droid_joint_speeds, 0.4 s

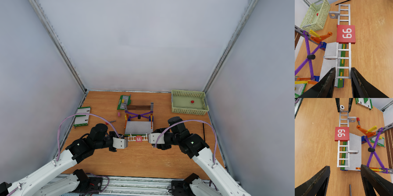R joints 32 60 59 -48 -26 -65, 204 -93 241, 27 69 -67, 89 9 45, 47. L joints -39 56 43 -24 20 48, 205 66 203, 36 -73 -58, -89 -9 -45, 25. Camera -51 -64 895, 63 2 -77, 3 -100 0

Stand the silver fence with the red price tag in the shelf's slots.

[0.00, 0.01, 0.01, -0.02, 0.01, -0.02, 0.48, 0.00, 0.00, 0.00, 0.00, 0.00, 0.00, 1.00]
